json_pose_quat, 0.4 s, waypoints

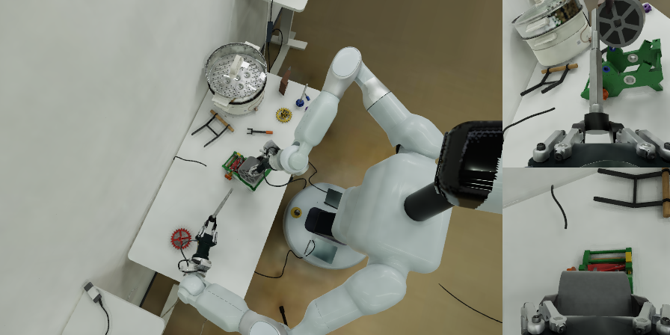R 497 -43 196, 54 8 -84, -27 -93 -26, 78. L 570 235 155, 17 -88 -45, -91 3 -40, 28. Camera 390 213 1336, 9 -21 -97, -93 -37 0
{"right": {"position": [0.497, -0.043, 0.196], "rotation": [0.089, -0.944, 0.166, -0.271], "gripper": 0.078}, "left": {"position": [0.570, 0.235, 0.155], "rotation": [0.230, 0.514, -0.679, 0.471], "gripper": 0.028}}

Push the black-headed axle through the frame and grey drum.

{"right": {"position": [0.504, -0.039, 0.191], "rotation": [0.021, -0.951, 0.154, -0.266], "gripper": 0.037}, "left": {"position": [0.575, 0.217, 0.163], "rotation": [0.233, 0.493, -0.673, 0.501], "gripper": 0.000}}
